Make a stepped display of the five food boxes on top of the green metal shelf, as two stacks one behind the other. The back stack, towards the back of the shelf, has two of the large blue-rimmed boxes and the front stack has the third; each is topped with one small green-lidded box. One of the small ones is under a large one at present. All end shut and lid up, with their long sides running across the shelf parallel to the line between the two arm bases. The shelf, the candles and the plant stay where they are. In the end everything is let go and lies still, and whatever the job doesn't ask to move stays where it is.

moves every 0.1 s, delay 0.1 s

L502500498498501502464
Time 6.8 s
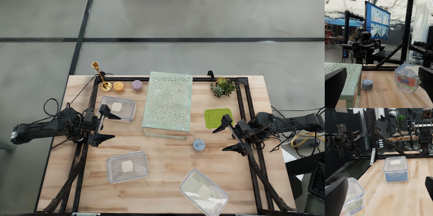C565 R552708306406497465465516592081 L446702320598486484482491402081

L504501496496502505464
L509502491491505511476
L514503487487506516495
L521504480483507522500
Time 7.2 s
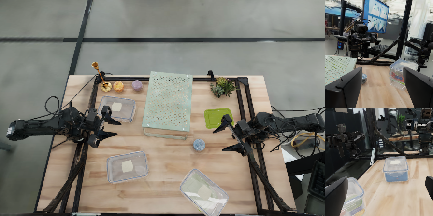C565 R552708306406497465465516592081 L448703317598495480479481404046

L526504476480508525500
L532506471479506528500
L536508468479503529500
L540509465480499529500
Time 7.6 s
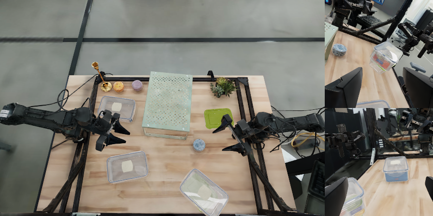C565 R552708306406497465465516592081 L459705306592522469484449416046

L542510464480497528500
L544510461481494527500
L545511461483491526500
L545512459484488523500
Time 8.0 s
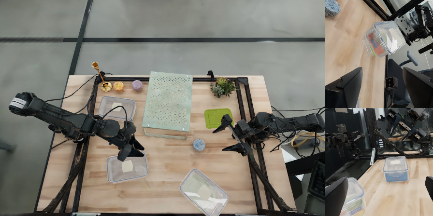C565 R552708306406497465465516592081 L476710292580548465514427433046

L546513459484486522500
L546513459485484519500
L545512459485483517500
L538511464487484513500
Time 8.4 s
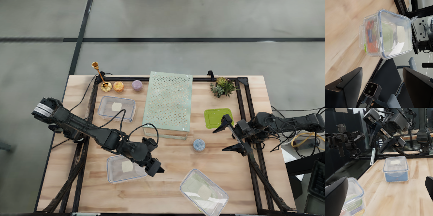C565 R552708306406497465465516592081 L496716273571564470550424458046

L532510470489486510500
L522507480493490506500
L514504488496493503500
L506503495499497501500
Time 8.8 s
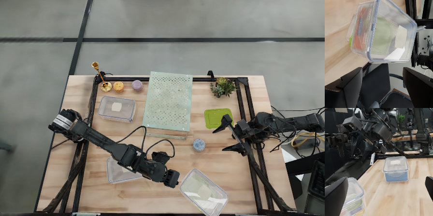C565 R552708306406497465465516592081 L505719265569568473563426475046

L502501499
hold
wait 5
L502504500
L504508499
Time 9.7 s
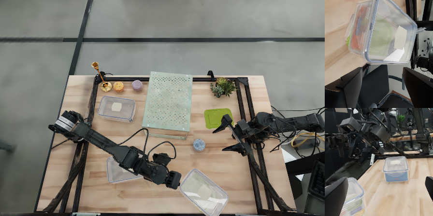C565 R552708306406497465465516592081 L507720264569568474563426476046

L509520497
L513528496
L516531495
L517529494499500500500
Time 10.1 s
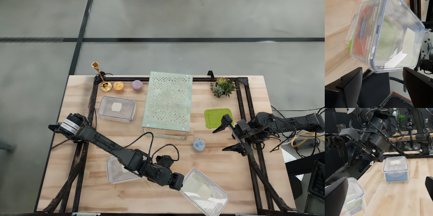C565 R552708306406497465465516592081 L511729263569568475564427476046

L514520495
L510512496
L505504498500500500486
L501501499500500500486
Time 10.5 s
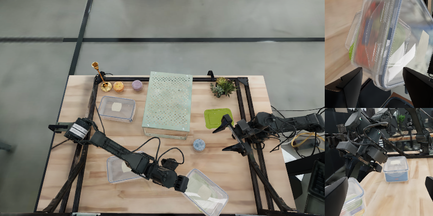C565 R552708306406497465465516592081 L515735261569568474563426476041

L499500500500500500492
hold
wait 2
L500502500500500500493
L500501499500500500493
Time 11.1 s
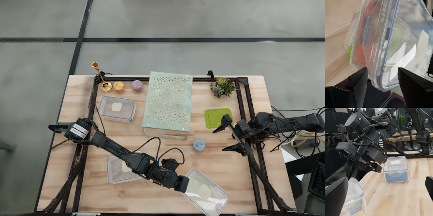C565 R552708306406497465465516592081 L515735261569567474563426477034

L500500500500500500493
hold
L500501500500500500504
L500501500500500500490
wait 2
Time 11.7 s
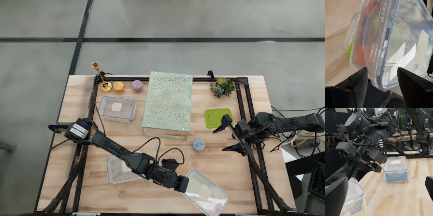C565 R552708306406497465465516592081 L515735261569567473563426477032

L500501500500500500490
L500501500500500500491
L500501500500500500491
hold
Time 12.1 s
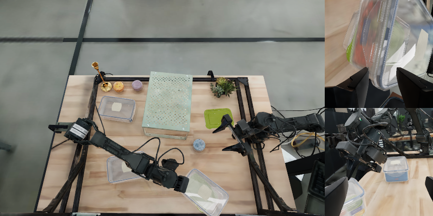C565 R552708306406497465465516592081 L515735261569567473563426477031

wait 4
L500500500499500499490
L500499500499500497490
L500497500497500493490
L499496500496500490490
L499493501494500485472
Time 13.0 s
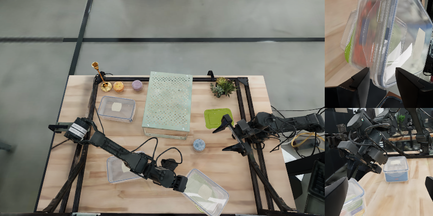C565 R552708306406497465465516592081 L515734261574560471556420479027

L499489501493500482474
L499490501492500481483
L500490501492499480484
L500490500493500481485
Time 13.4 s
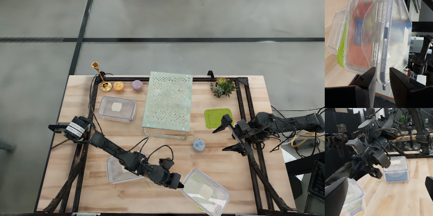C565 R552708306406497465465516592081 L515733262585541467539409486015

L499492500494500482487
L502487499494500486487
L504482498495500489488
L503478498497500493490
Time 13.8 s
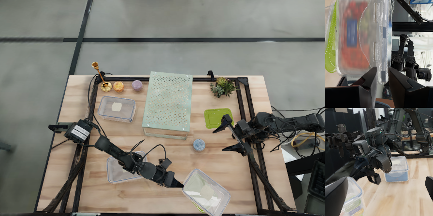C565 R552708306406497465465516592081 L516730261592519465518402494013

L501479499498500496490
L501479499
L501480499
L500483500
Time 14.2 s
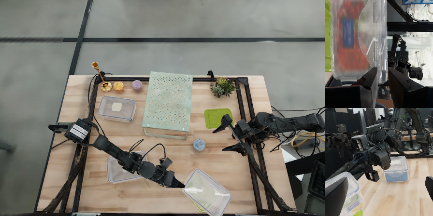C565 R552708306406497465465516592081 L516725261592517465516401494012

L500485500
L501488500
L501490500
L501492500
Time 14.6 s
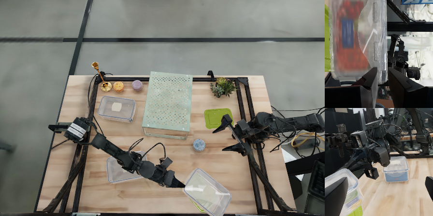C565 R552708306406497465465516592081 L516723261592517465516401494012

L500492499
L500492499
L500494499
L501494500
L500497500
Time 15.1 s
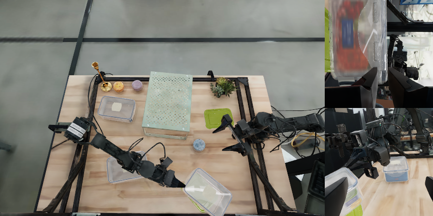C565 R552708306406497465465516592081 L516722261592516465515401495012

L500498499
hold
hold
hold
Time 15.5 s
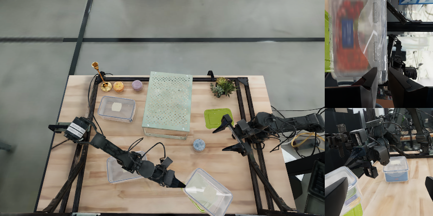C565 R552708306406497465465516592081 L516721261592515465514401495012

hold
L500498503501500501490
L499495505
L497489511502501504490
L495484517503501505490
L492479525504501508490
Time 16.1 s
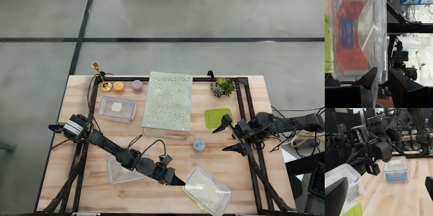C565 R552708306406497465465516592081 L515717265591520464519402493012

L491475530505500510490
L489472536505500512490
L487471539506501513490
L485470541506501513490
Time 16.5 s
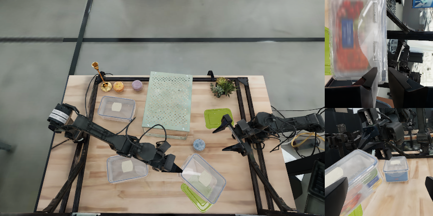C565 R552708306406497465465516592081 L511706278587536466534407487012

L484471542506500513490
L484471544505499511490
L484472545503499509490
L484473546502499506490
